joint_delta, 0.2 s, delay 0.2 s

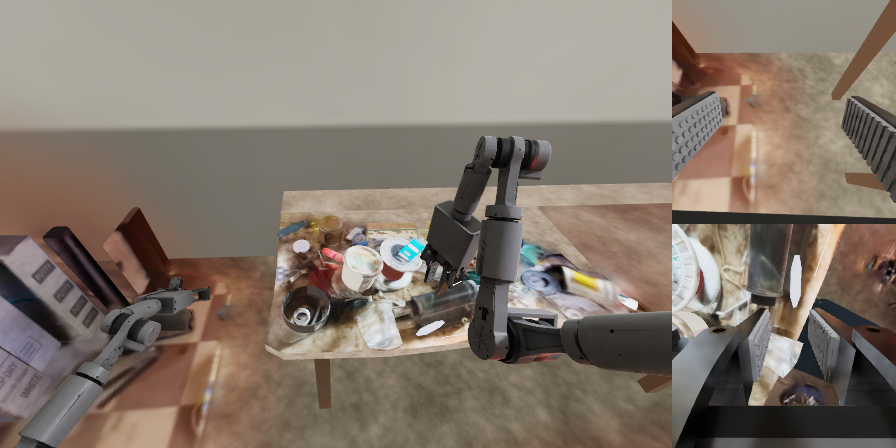R joints -52 112 114 -113 -19 140 54, 463 -232 192, -1 1 -100, -90 -43 0, 29. L joints 75 104 -94 -79 9 43 -18, 600 433 -20, 73 -1 -68, -1 -100 0, 81. Torso joints 180. Base. Camera 56 -1 723, 75 -1 -66, -1 -100 0

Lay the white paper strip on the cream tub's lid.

R476505489494512484488502 B500500500
